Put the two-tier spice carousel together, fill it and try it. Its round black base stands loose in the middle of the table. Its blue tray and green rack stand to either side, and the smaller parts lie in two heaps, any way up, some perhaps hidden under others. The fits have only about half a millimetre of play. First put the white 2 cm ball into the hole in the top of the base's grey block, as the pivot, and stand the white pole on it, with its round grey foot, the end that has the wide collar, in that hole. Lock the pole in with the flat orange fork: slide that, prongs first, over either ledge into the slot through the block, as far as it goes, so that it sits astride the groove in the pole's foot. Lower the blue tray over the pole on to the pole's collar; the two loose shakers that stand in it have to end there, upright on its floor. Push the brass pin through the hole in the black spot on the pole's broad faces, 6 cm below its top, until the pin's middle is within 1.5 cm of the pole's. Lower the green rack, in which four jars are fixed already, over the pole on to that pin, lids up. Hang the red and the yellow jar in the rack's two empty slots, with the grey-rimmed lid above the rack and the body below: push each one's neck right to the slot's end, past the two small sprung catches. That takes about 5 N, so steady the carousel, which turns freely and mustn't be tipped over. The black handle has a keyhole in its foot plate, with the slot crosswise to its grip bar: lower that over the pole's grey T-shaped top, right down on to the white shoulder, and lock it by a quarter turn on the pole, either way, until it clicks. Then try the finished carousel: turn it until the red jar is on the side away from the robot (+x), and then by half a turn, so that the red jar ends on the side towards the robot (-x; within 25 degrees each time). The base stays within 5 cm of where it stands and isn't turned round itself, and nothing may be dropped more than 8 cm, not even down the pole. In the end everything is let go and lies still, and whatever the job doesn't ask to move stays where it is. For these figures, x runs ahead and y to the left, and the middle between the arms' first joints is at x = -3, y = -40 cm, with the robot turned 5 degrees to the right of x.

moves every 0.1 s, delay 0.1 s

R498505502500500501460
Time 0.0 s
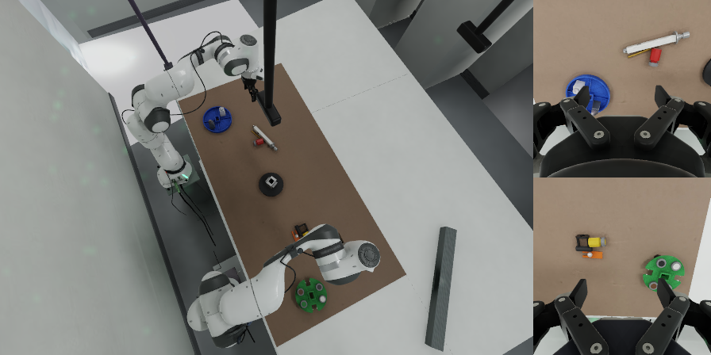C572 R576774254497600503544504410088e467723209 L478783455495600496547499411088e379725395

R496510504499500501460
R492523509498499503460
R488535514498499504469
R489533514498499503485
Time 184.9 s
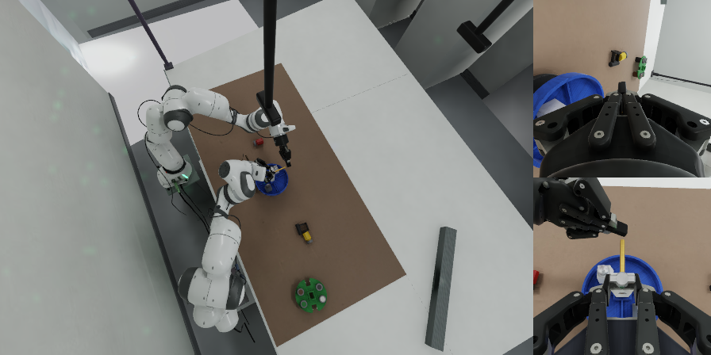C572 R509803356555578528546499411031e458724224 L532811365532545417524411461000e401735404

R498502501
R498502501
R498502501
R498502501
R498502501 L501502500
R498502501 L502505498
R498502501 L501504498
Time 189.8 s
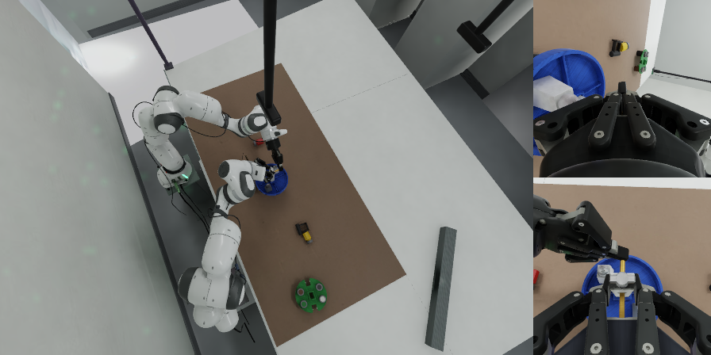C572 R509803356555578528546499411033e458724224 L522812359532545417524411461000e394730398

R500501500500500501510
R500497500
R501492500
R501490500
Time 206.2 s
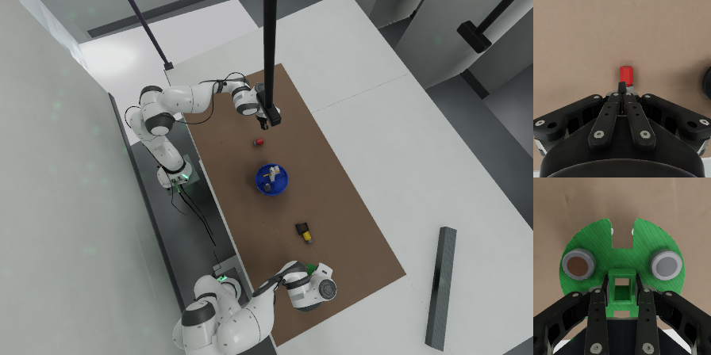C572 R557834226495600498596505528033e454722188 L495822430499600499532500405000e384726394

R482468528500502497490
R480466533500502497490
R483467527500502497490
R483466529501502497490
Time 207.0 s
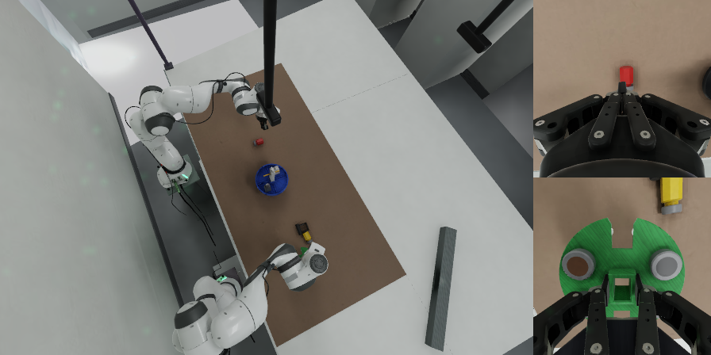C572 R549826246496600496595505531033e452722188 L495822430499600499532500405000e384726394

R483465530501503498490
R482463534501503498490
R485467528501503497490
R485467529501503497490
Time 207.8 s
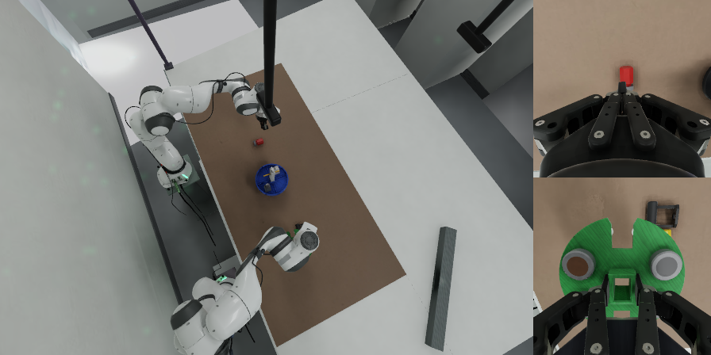C572 R540818266497600498595504532033e452722191 L495822430499600499532500405000e384726394

R490471531499503498490
R489470535499503498490
R492473528499504498490
R492472530499504498490
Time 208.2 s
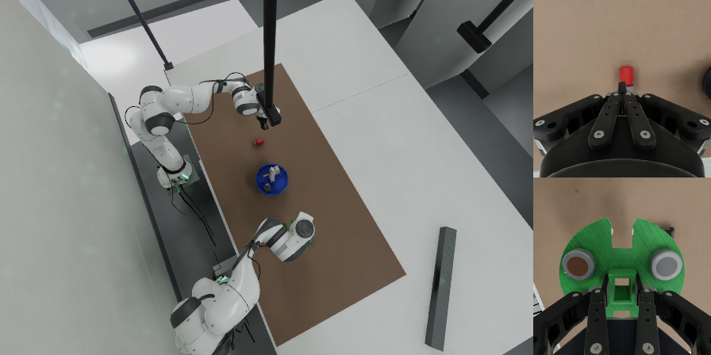C572 R536813277497600498594504534033e453721193 L495822430499600499532500405000e384726394

R492471531499504498490
R490468535499504498490
R492470529499504498490
R492470530499504498490
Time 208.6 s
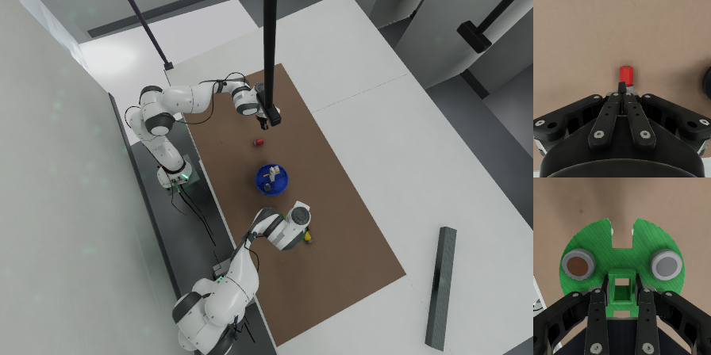C572 R532810287497600498594504534033e455721198 L495822430499600499532500405000e384726394

R492469531500504498490
R491467535500504498490
R493470528500504498490
R493469529499504498490
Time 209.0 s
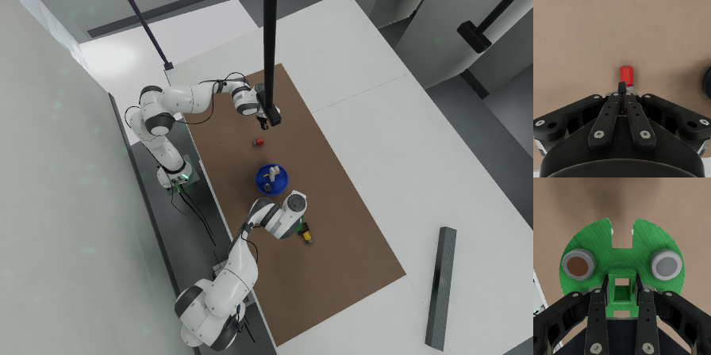C572 R527805300497600498594504535033e457721204 L495822430499600499532500405000e384726394

R493469531499504498490
R491466535500504498490
R494469529500504498490
R493468530500504498490
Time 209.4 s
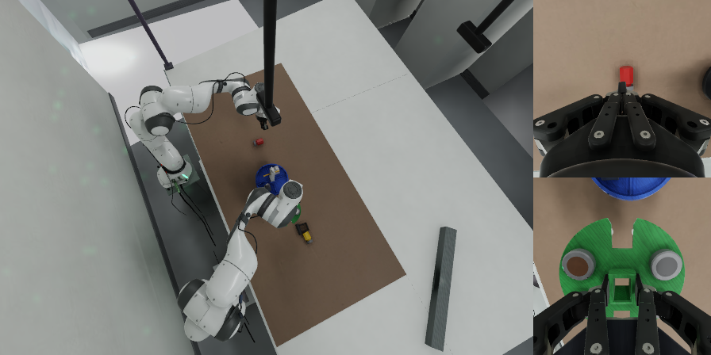C572 R523801310497600497593504536033e458722210 L495822430499600499532500405000e384726394

R493467531500504498490
R491465535500504498490
R494467528500505498490
R494467529500505498490
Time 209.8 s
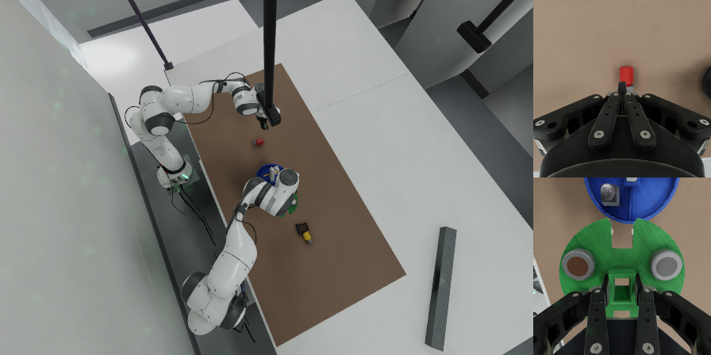C572 R519797321497600497593504537033e460723217 L495822430499600499532500405000e384726394

R494466531500505498490
R492464535500505498490
R495466528500505498490
R494466530500505498490
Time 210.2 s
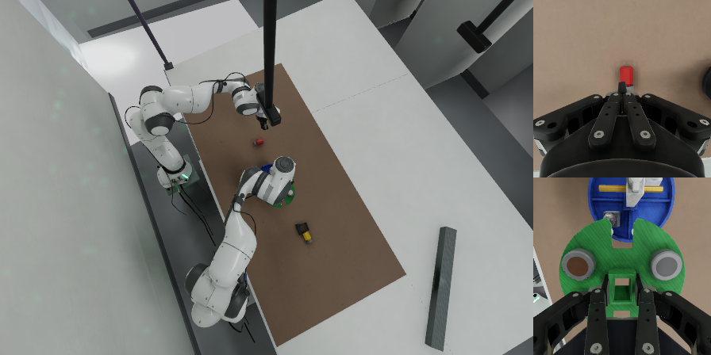C572 R515794332497600497592504538033e462725225 L495822430499600499532500405000e384726394

R495465532500505498490
R493462536500505498490
R496465529501505498490
R495466531501505497490
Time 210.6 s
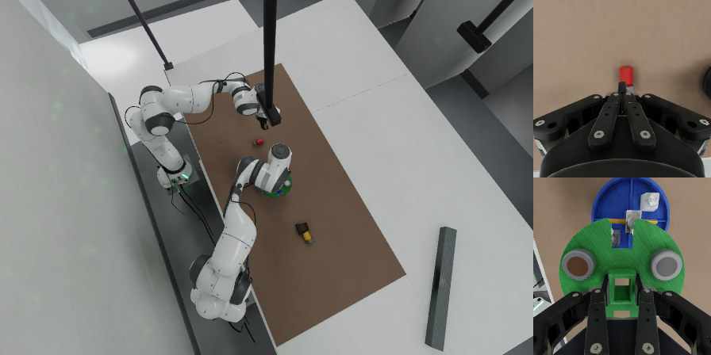C572 R511790342496600496592505539033e464729233 L495822430499600499532500405000e384726394

R496468529501505497490
R496468528501505498490
R498469523501505497490
R501474519501505497490
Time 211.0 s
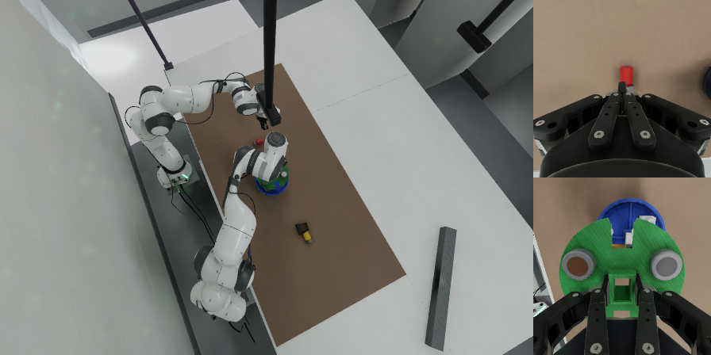C572 R508788351496600496592505539033e466732241 L495822430499600499532500405000e384726394

R503478514501505497490
R504481509501505497490
R505481506501506497490
R505479503501506497490
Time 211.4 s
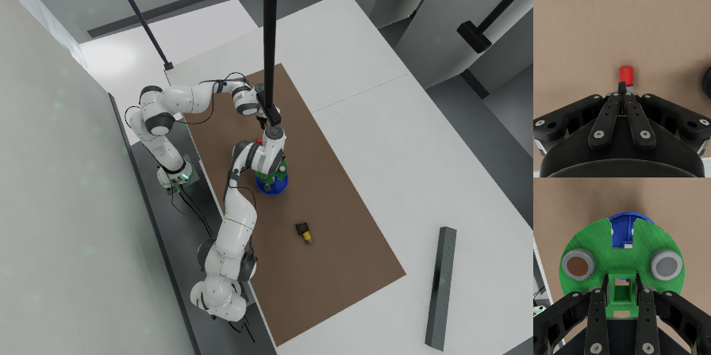C572 R506789358496600496591505541033e467737247 L495822430499600499532500405000e384726394

R505480499501506497490
R506481497501506497490
R506483495501506497490
R506484494501506497490
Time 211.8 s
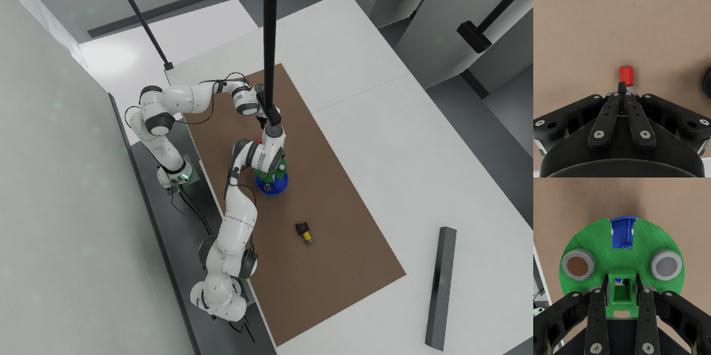C572 R506790359496600496591505541033e468738249 L495822430499600499532500405000e384726394

R506484494501506497490
R506484494501506497490
R506484494501506497490
R506484494501506497490
R506484494501505497490
R506484494501503497490
R506486493500502497490
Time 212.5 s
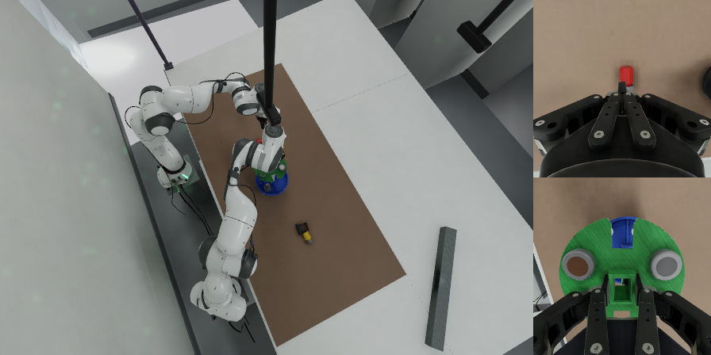C572 R507789360497600497593504536033e468738248 L495822430499600499532500405000e384726394

R504490493
R502495493
R500499496
R500502498
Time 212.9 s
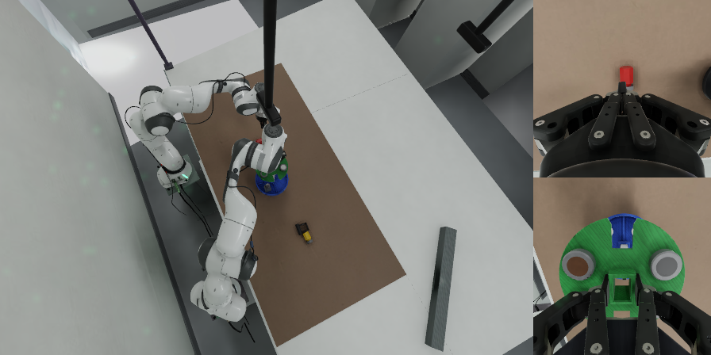C572 R508785358499600497594502535033e468737247 L495822430499600499532500405000e384726394

R499503499
R500503500
R500503500
R500503500
R500503500
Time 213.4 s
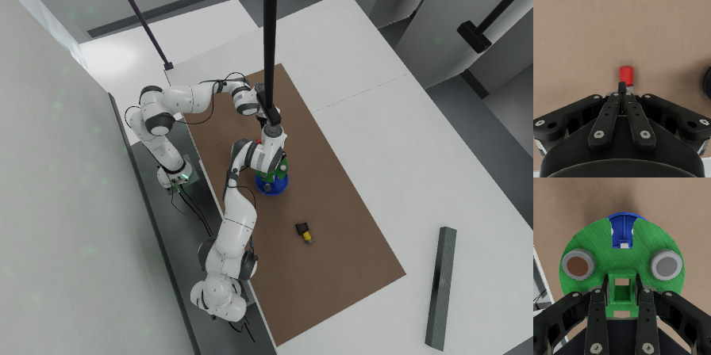C572 R508785358499600497594503535033e468737247 L495822430499600499532500405000e384726394

R500502501
hold
hold
hold
